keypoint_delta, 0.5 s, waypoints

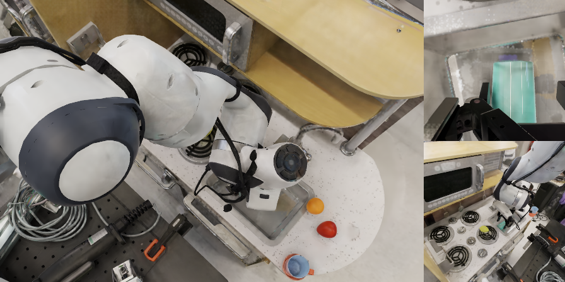R 88 929 260, -16 97 21, 78 -1 63, 73. Camera 960, 0 93 37, 100 0 0

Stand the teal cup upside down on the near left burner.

R461505534570503417562505413
